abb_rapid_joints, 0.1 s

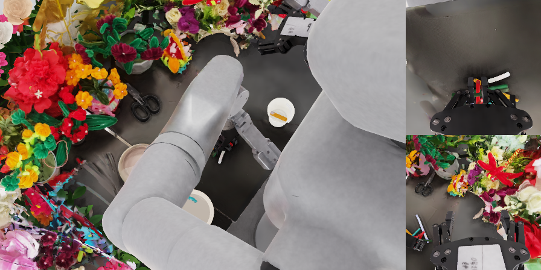R joints -57 13 1 -129 7 15 0, 268 -226 229, 82 11 -56, 15 -99 3, 70. L joints -44 -2 107 -60 41 -20 -60, 219 -53 19, -15 1 -99, 12 99 -1, 11. Camera 63 261 1249, 17 -23 -96, -81 -59 0
T_ROB_R: MoveAbsJ [-57.5,13.5,1.4,-128.5,7.2,14.9,0.0], vmax, fine, tool0;
T_ROB_R: g_MoveTo 69.8;
T_ROB_L: MoveAbsJ [-43.9,-2.4,106.9,-59.5,41.1,-20.2,-60.4], vmax, fine, tool0;
T_ROB_L: g_MoveTo 10.6;

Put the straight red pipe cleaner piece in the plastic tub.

T_ROB_L: MoveAbsJ [-43.6,-2.4,107.1,-59.0,41.3,-20.3,-60.0], vmax, fine, tool0;
T_ROB_L: g_MoveTo 2.0;
